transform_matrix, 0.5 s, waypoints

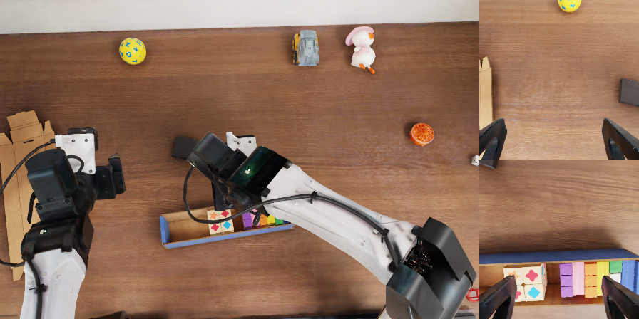R 269 17 128, 27 4 -96, 8 -100 -2, 67. L 329 294 162, 77 4 -64, 3 -100 -3, 78. Camera 33 30 896, 37 -1 -93, -3 -100 0
right matrix: 0.961 0.079 0.265 0.269 0.069 -0.997 0.045 0.017 0.268 -0.025 -0.963 0.128; gripper: 0.067
left matrix: 0.636 0.027 0.771 0.329 -0.006 -0.999 0.040 0.294 0.771 -0.030 -0.636 0.162; gripper: 0.078

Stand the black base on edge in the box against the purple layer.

right matrix: 0.957 0.054 0.283 0.291 0.033 -0.996 0.080 -0.045 0.287 -0.067 -0.956 0.141; gripper: 0.068
left matrix: 0.590 -0.097 0.802 0.361 -0.062 -0.995 -0.075 0.239 0.805 -0.006 -0.593 0.113; gripper: 0.079
